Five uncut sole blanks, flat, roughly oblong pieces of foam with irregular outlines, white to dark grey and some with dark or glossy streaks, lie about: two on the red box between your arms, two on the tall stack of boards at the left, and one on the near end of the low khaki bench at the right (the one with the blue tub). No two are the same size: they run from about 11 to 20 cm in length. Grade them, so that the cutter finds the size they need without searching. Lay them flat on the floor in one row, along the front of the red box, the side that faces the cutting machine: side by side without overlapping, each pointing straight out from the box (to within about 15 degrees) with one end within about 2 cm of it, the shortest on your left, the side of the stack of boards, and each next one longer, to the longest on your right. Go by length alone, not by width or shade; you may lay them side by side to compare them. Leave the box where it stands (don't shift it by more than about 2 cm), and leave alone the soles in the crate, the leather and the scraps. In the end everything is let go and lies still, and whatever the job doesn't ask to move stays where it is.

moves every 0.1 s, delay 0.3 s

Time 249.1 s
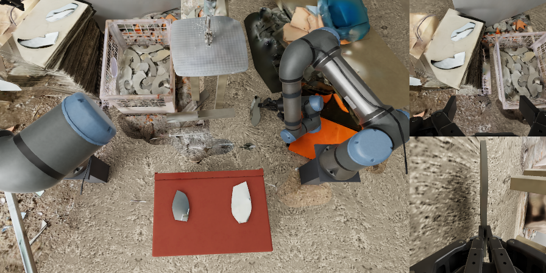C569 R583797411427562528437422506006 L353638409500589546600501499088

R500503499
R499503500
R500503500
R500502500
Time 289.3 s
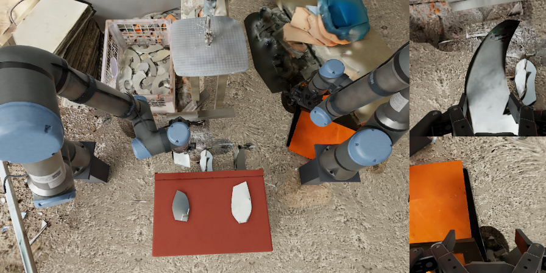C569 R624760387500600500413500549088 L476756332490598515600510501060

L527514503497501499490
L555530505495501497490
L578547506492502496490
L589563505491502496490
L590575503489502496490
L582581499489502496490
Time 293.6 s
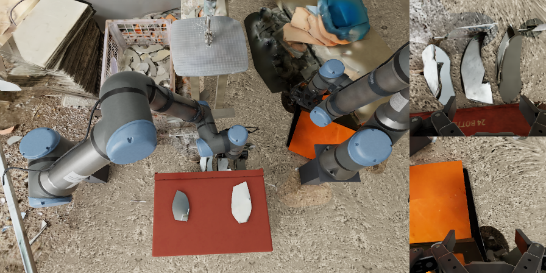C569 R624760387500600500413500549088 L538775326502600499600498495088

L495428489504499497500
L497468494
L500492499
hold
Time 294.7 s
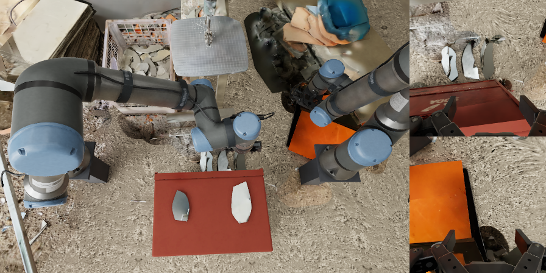C569 R624760387500600500413500549088 L539725319508599508600492496088

L499483362477500506500
L495486400484500506500
L496493452492500503500
L499499488
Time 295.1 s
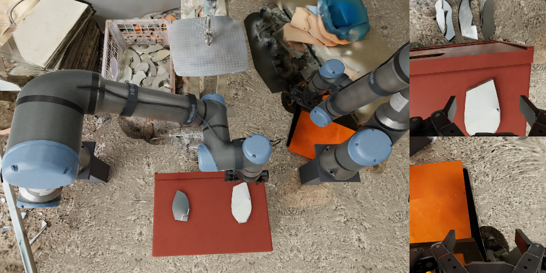C569 R624760387500600500413500549088 L541722281503599486600496496088

hold
hold
hold
hold
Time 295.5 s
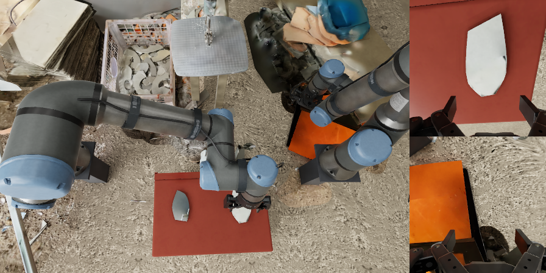C569 R624760387500600500413500549088 L539719263499597476600500497088

L501515500
L502545501
L501559502
L499541501
L499513500
hold
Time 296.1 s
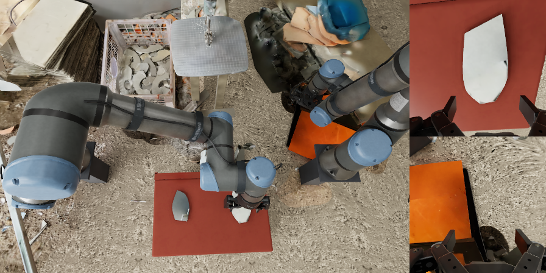C569 R624760387500600500413500549088 L540728263500597476600500497088

hold
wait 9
L500500500500499500460
L500500500500499500460
L500500500500499500460
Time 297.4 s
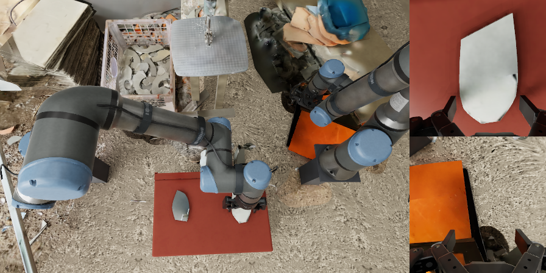C569 R624760387500600500413500549088 L539734264499597476600500497088

L500500500500500500460
L500500500500500500460
L500500500500500500460
L500495500
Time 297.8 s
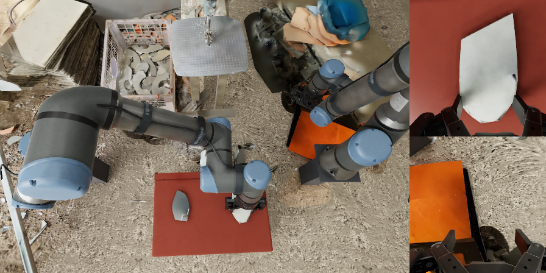C569 R624760387500600500413500549088 L539734263500597476600500498072

L500490500
L500485500
L501482500
L501487500
L501493500
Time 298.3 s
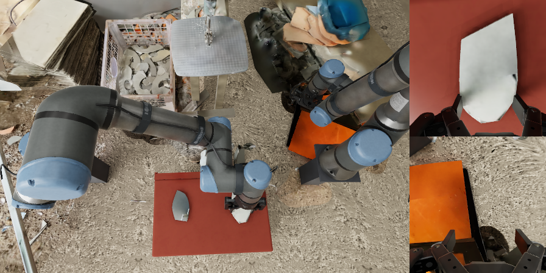C569 R624760387500600500413500549088 L539733263499597476600500498072

L501497500
L501498500
L501498501
L501498501
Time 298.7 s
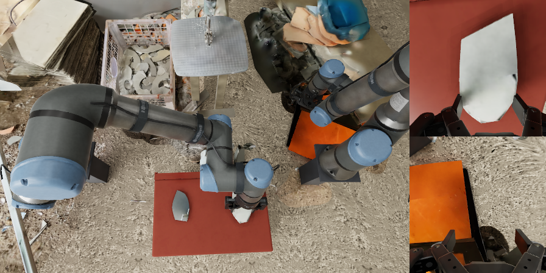C569 R624760387500600500413500549088 L539729263499597476600500498072

L501498500
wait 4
L499499509501500499490
L495497532505500496490
L486495563510500492490
L475492588515500490490
L464490601518500489490
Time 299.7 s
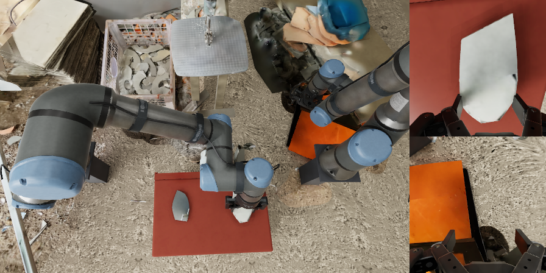C569 R624760387500600500413500549088 L539729265501597476600499498072

L456488602519499490490
L451488593519499492490
L455490573516498494490
L468494547511499497490
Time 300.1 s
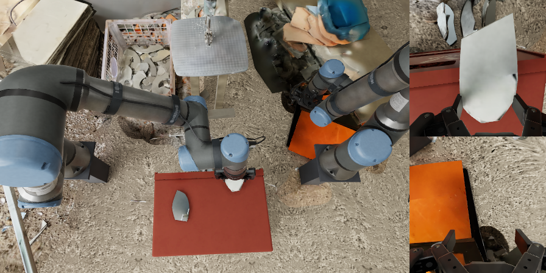C569 R624760387500600500413500549088 L531725296514599494599486496072

L485498521505499499490
L496500506
L498501500
L499501499
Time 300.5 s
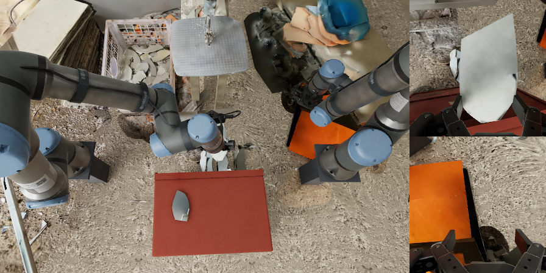C569 R624760387500600500413500549088 L518722321521597512598479495072

L499502499
L499502500
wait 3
L499511501499500501490
L495540504496501503490
L488580507492502507490
L476615507488503510490
L463633503485503511490
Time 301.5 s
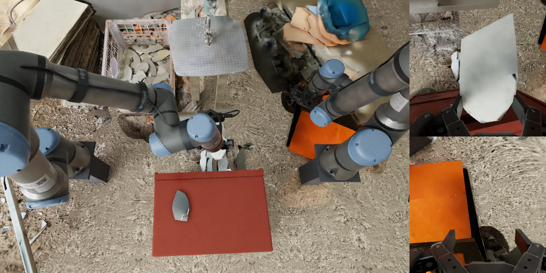C569 R624760387500600500413500549088 L518724322520597512598480495072

L449636496483503510490
L440626489482502509490
L438607483483501507490
L446581482486500506490
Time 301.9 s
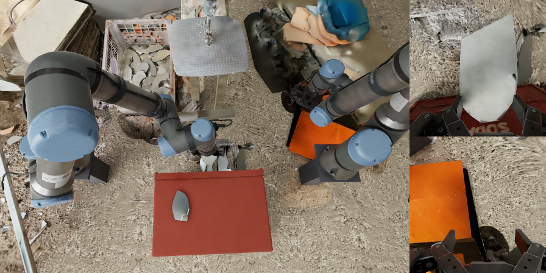C569 R624760387500600500413500549088 L508764324509600497599491494072

L463549486491500503490
L484521493496500501490
L496505498
hold
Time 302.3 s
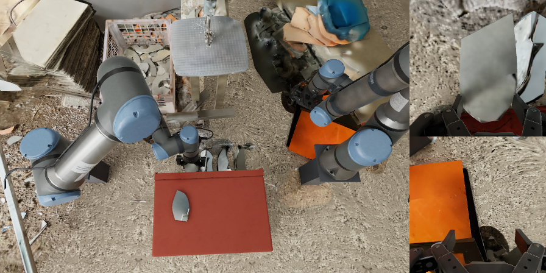C569 R624760387500600500413500549088 L487801320499598478600500494072

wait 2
L501505496
L502516489
L501521486
L501515490
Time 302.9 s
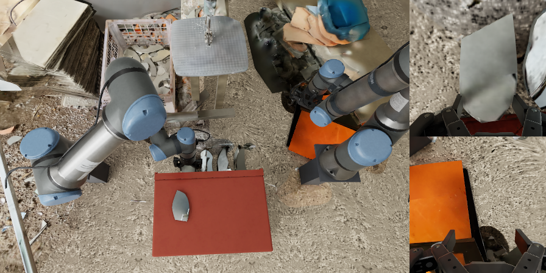C569 R624760387500600500413500549088 L485804318499597476600500494072

L500505497
hold
hold
hold
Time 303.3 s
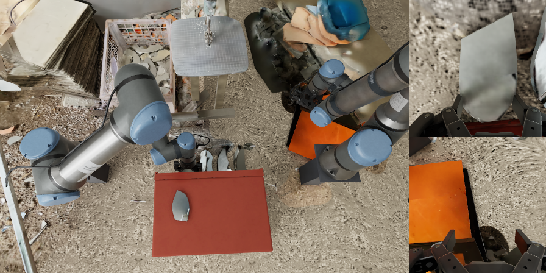C569 R624760387500600500413500549088 L485809315499597476600500494072

L500500500500500500517
L500500500500500500517
L500499500500500500517
L500499500500500500512
L500494500
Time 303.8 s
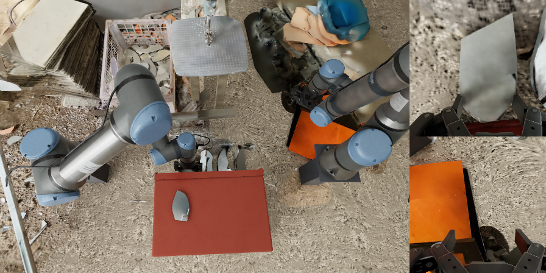C569 R624760387500600500413500549088 L485809315499597476600500494074

L500489500
L500484500
L500484500
L500489500
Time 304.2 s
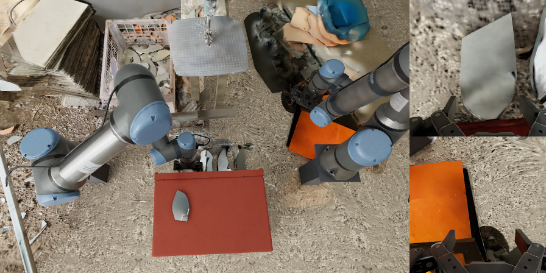C569 R624760387500600500413500549088 L485808315499597476600500494088

L500495500
hold
hold
L503494501
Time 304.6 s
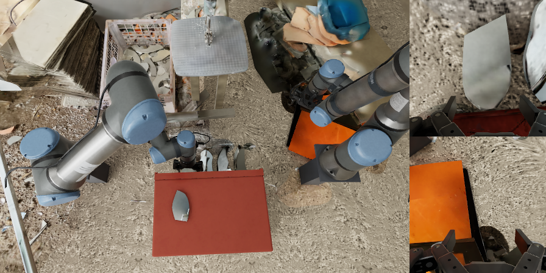C569 R624760387500600500413500549088 L485804315499597476600500494088

L510479503501499500500
L520456507502497500500
L528432509503495500500
L530412508504494499500
L526399504504493499500
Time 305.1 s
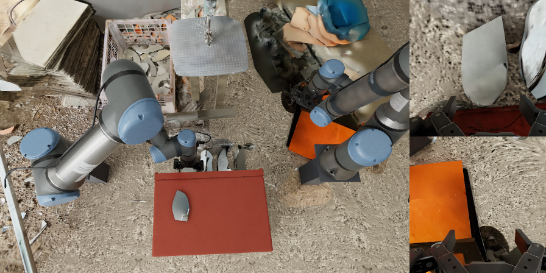C569 R624760387500600500413500549088 L487799315499597476600500494088

L518392500504493498500
L509392497504492498500
L500398493504493498500
L494411491504494499500
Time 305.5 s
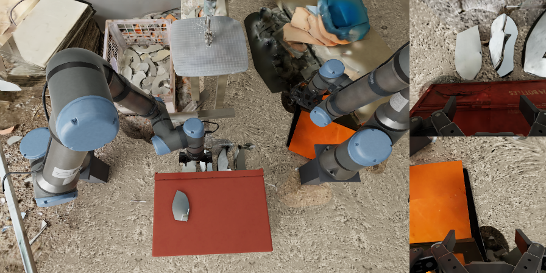C569 R624760387500600500413500549088 L496768317501598480600499502088

L492431491503496499500
L493456494502497499500
L497481498
L500495500
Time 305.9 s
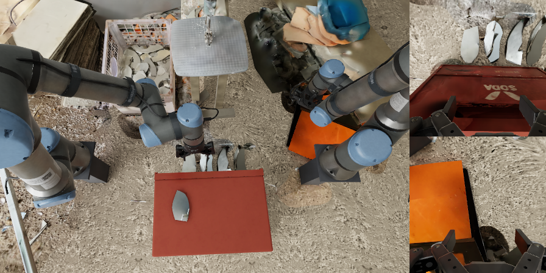C569 R624760387500600500413500549088 L496733315504599485599497510088

hold
hold
hold
L500498484499500500500
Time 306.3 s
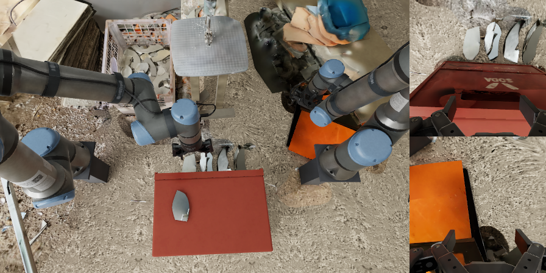C569 R624760387500600500413500549088 L494725314505599486599496512088

L497493445497500500500
L489486399494500500500
L475482371492501501500
L466483377492501502500
L469488413495501502500
L483494459
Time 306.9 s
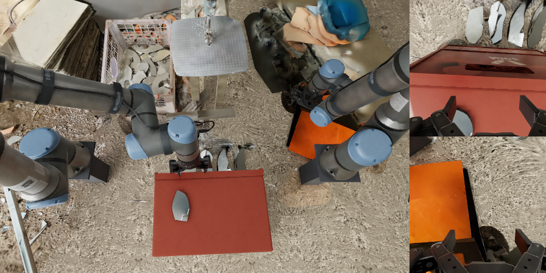C569 R624760387500600500413500549088 L492722291505598482599497512088

L495498490
L499500500
hold
hold
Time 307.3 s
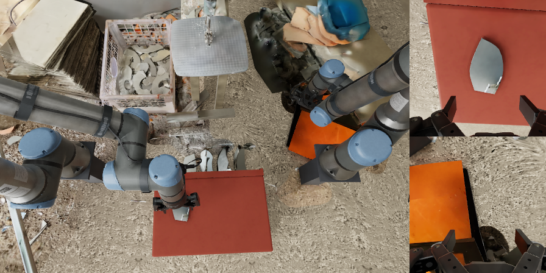C569 R624760387500600500413500549088 L482718263503597476599500511088

L502516500
L503546501
L502558501
L500539501
L500512500
hold
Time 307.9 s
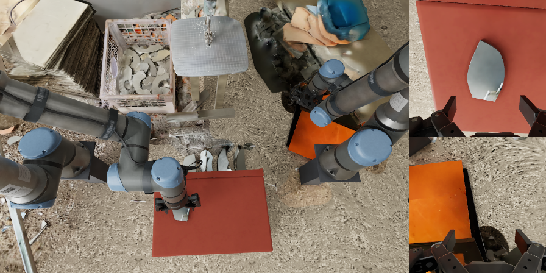C569 R624760387500600500413500549088 L482727263503597476599500512088

hold
hold
L500500500500500500460
L500500500500500500460
L500500500500500500460
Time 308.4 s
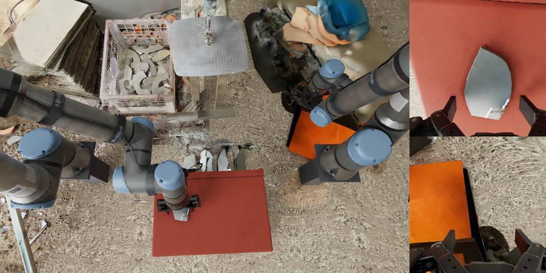C569 R624760387500600500413500549088 L482733263503597476599500512088

L500500500500500500460
L500500500500500500460
L500500500500500500460
L500494500500500500460
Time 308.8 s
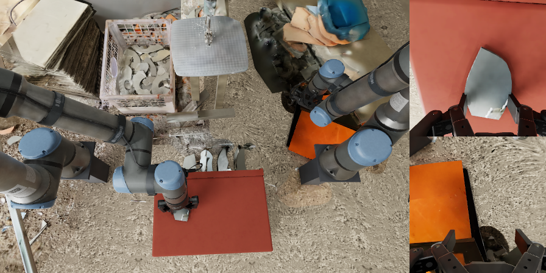C569 R624760387500600500413500549088 L482733263503597476599500512059

L500489500
L500484500
L501484500
L501489500
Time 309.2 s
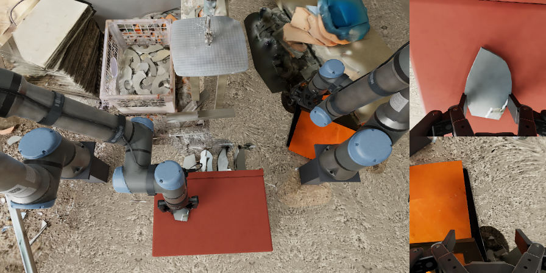C569 R624760387500600500413500549088 L482733263503597476599500512059

L501495500
hold
hold
L505499511500498499490
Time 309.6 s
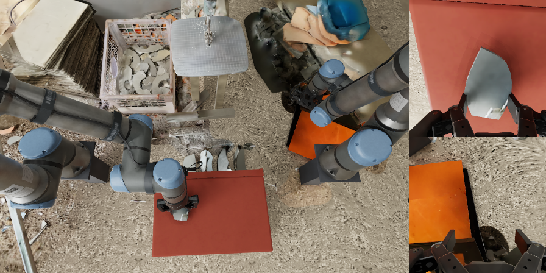C569 R624760387500600500413500549088 L482728263503597476599500512059

L516497541501492497490
L527495580502486495490
L529494610504480493490
L522494620505479493490
L511494609505481494490
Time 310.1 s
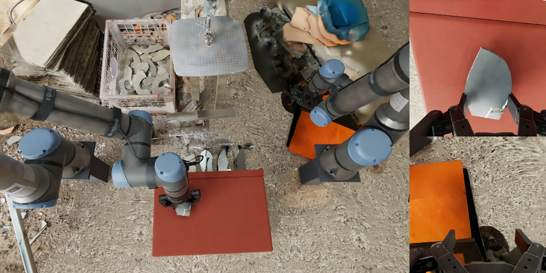C569 R624760387500600500413500549088 L486728272506597477599498517059

L504495576504487496490
L500498536502494498490
L499500509
hold
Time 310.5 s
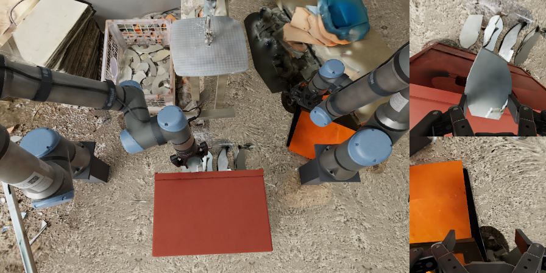C569 R624760387500600500413500549088 L495726311519597485591489540059

hold
hold
hold
L500506501
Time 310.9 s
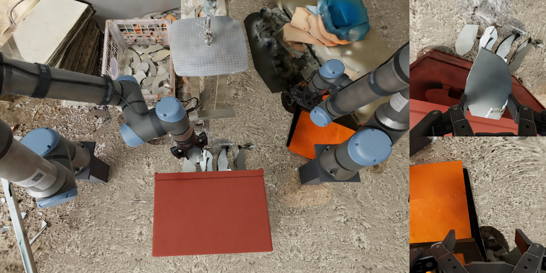C569 R624760387500600500413500549088 L495725317520597487590487543059

L500523504500501501490
L498549508499502503490
L493574511498504504490
L485592511498505504490
L475602507498505504490
L465605501497505504490
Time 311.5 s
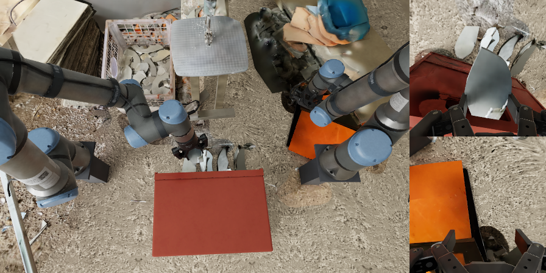C569 R624760387500600500413500549088 L495736318519597486590489541059

L456601495496506504490
L449591489496506504490
L448577485497505503490
L451561483497504503490
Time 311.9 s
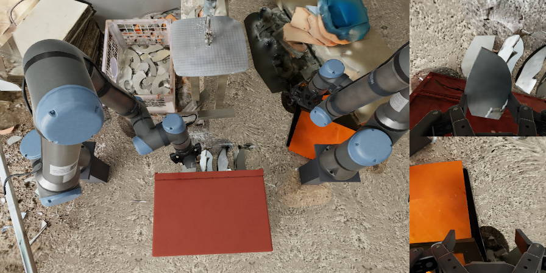C569 R624760387500600500413500549088 L486772321513598482593494535059

L461544485498503502490
L474527489498502502490
L488512495
L496503499
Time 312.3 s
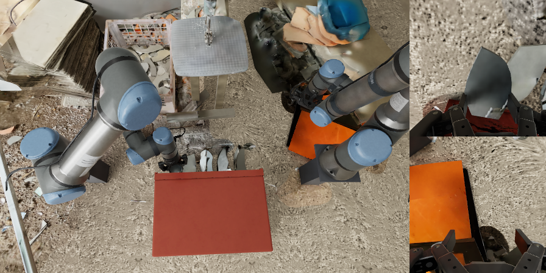C569 R624760387500600500413500549088 L468798317508597478596499530059

hold
hold
hold
hold
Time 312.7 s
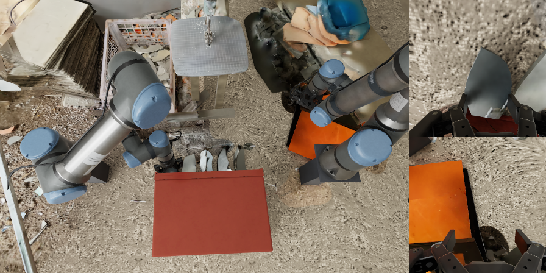C569 R624760387500600500413500549088 L463803315507597477596500528059

L501506496
L502517490
L502522487
L500515491
L500505497
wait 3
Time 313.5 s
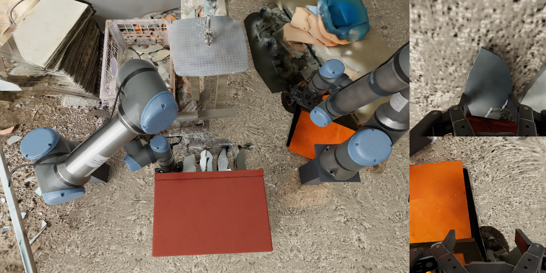C569 R624760387500600500413500549088 L463809312506597477596500528059

L500500500500500500529
L500500500500500500529
L500500500500500500529
L500499500500500500523
L500494500500500500511
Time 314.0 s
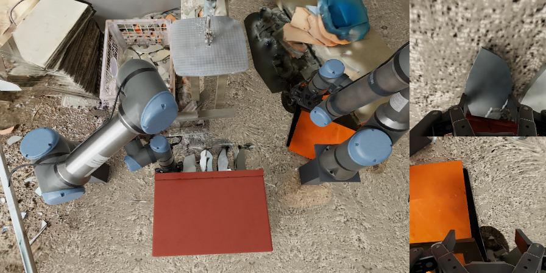C569 R624760387500600500413500549088 L463809312507597477596500528062

L500489500
L500485500
L500485500
L500490500
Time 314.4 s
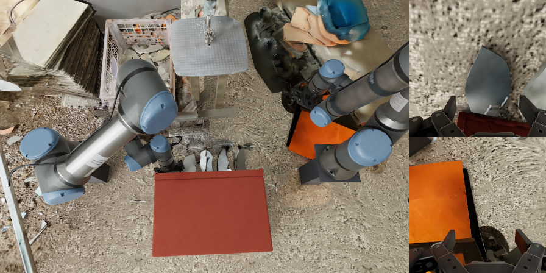C569 R624760387500600500413500549088 L463808312506597477596500528088

L500495500
hold
hold
hold
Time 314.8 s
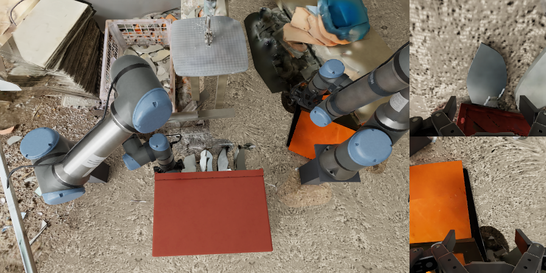C569 R624760387500600500413500549088 L463803312507597477596500528088

hold
L501495501
L504482503
L508464507499500499500
L509448509
L506437509498500499500
L501433505498500499500
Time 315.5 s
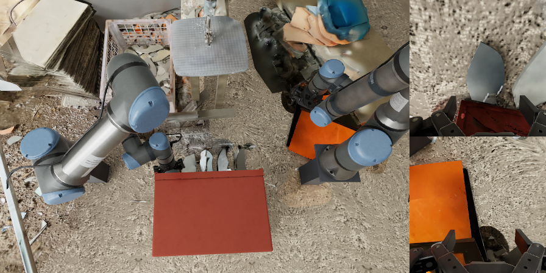C569 R624760387500600500413500549088 L465798312507597476596501528088

L497435503497500499500
L493443499
L493454498
L494471498499500499500
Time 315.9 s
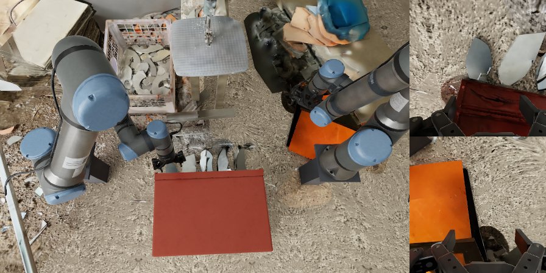C569 R624760387500600500413500549088 L466777315507596474596500529088

L497487500
L499497500
hold
hold
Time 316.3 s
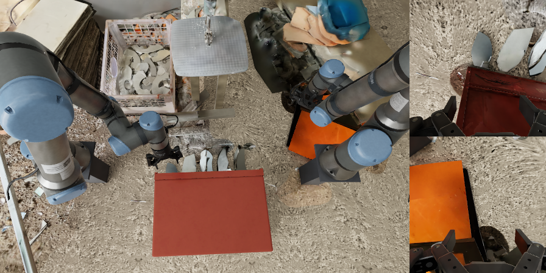C569 R624760387500600500413500549088 L464762314508596472596500529088

hold
hold
hold
hold
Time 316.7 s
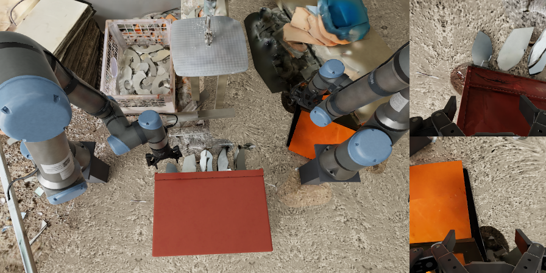C569 R624760387500600500413500549088 L463762314509596472596500529088

hold
hold
hold
hold
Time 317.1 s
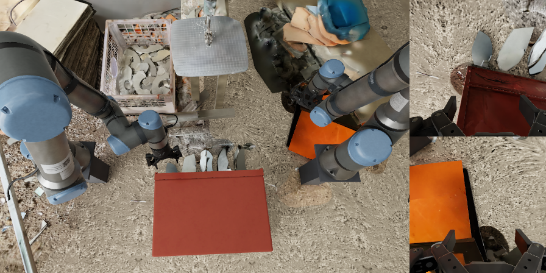C569 R624760387500600500413500549088 L463762314509596472596500529088

hold
hold
hold
hold
